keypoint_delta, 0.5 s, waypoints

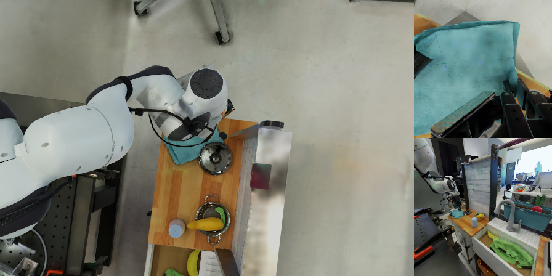R 25 1154 110, 5 99 -13, 90 1 43, 9. Camera 1175, 1 100 5, 100 -1 0

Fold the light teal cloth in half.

R501498500511501505495500497
